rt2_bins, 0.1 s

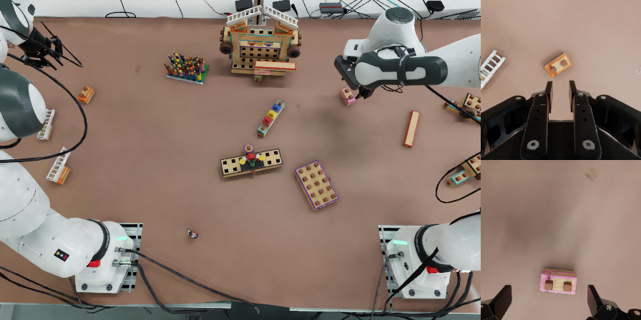R 559 -342 109, 2 1 -100, 89 46 2, 88. L 583 708 210, 8 1 -100, 64 -77 5, 23. Camera -49 58 1044, 33 1 -95, 1 -100 -1

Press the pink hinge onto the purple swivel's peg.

0 129 126 121 128 128 127 3 128 128 128 128 128 128 190
